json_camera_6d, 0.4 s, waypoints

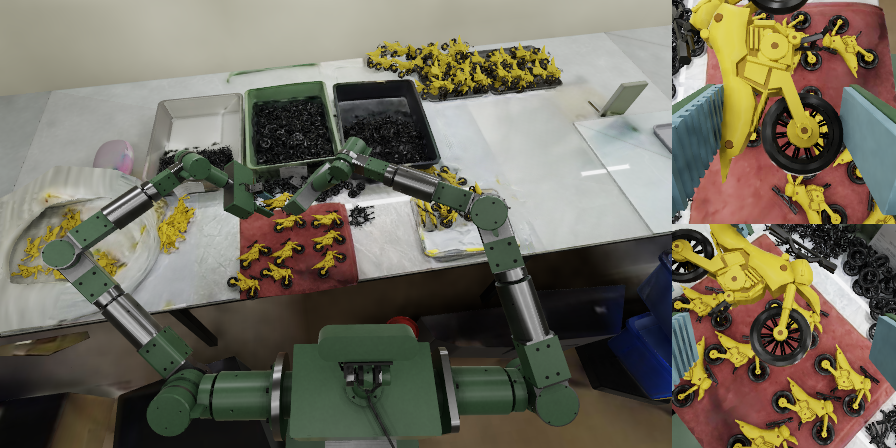R -119 -75 1094, -46 17 87, 56 -71 43, 86. L -206 -55 1111, 58 36 73, 15 84 -53, 55. Camera 1136, -1 -53 -85
{"right": {"position": [-0.119, -0.075, 1.094], "rotation": [-0.693, -0.682, -0.232, 0.555, -0.711, 0.431], "gripper": 0.086}, "left": {"position": [-0.206, -0.055, 1.111], "rotation": [0.802, -0.412, -0.432, 0.147, 0.838, -0.526], "gripper": 0.055}}

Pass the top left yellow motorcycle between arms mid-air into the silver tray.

{"right": {"position": [-0.127, -0.065, 1.121], "rotation": [-0.685, -0.686, -0.248, 0.556, -0.711, 0.430], "gripper": 0.086}, "left": {"position": [-0.208, -0.054, 1.114], "rotation": [0.804, -0.412, -0.429, 0.151, 0.838, -0.524], "gripper": 0.014}}
